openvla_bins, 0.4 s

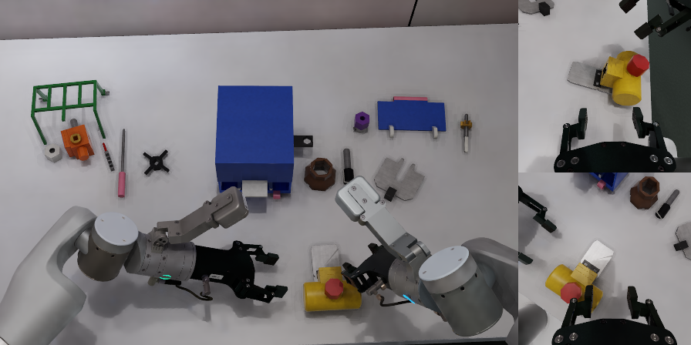R 150 125 976, -27 -2 96, 80 -56 21, 40. L 19 153 1021, 88 20 44, 20 68 -71, 55. Camera 1039, 0 -45 -89

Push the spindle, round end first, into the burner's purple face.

191 73 170 178 143 181 76 78 101 144 147 88 67 196
